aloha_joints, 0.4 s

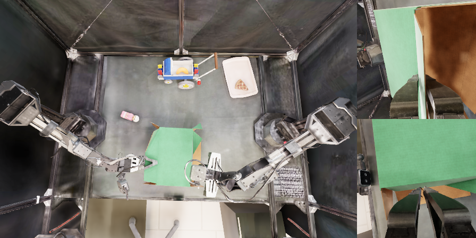R joints 36 -1 17 -31 51 59, -174 -67 183, 10 56 -82, 99 -15 2, 0. L joints -38 -11 49 81 28 -11, -150 101 146, -4 -80 -59, 5 59 -81, 3. Camera -144 -1 987, 21 1 -98, 2 -100 -1
[-0.656, -0.198, 0.849, 1.406, 0.484, -0.200, 0.04, 0.621, -0.026, 0.303, -0.545, 0.898, 1.029, 0.00]

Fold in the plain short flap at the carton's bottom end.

[-0.655, -0.198, 0.849, 1.410, 0.484, -0.200, 0.00, 0.792, 0.118, 0.078, -0.631, 1.138, 1.351, 0.00]
